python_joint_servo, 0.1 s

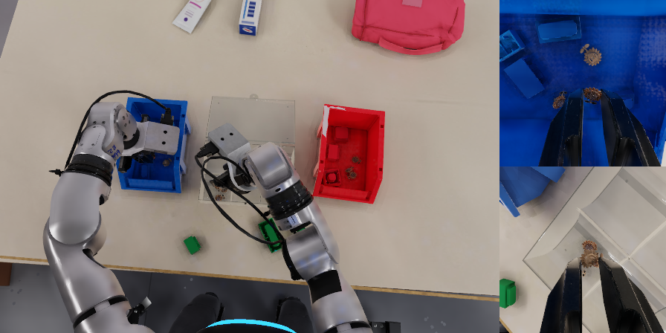R joints -82 3 17 41 17 91 29, 302 81 46, 3 48 -88, 68 -65 -33, 13. L joints -83 53 -80 52 -16 0 -73, 335 234 38, 0 -17 -99, -100 -6 1, 13. Camera 112 6 767, 30 4 -95, 13 -99 0
right.servo_j([-1.427, 0.055, 0.303, 0.723, 0.303, 1.580, 0.504])
right.gripper.move(0.013)
left.servo_j([-1.450, 0.926, -1.392, 0.902, -0.287, 0.005, -1.276])
left.gripper.move(0.013)

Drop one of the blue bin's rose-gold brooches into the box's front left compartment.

right.servo_j([-1.437, 0.088, 0.280, 0.777, 0.391, 1.552, 0.366])
right.gripper.move(0.000)
left.servo_j([-1.450, 0.926, -1.391, 0.902, -0.289, 0.005, -1.276])
left.gripper.move(0.005)
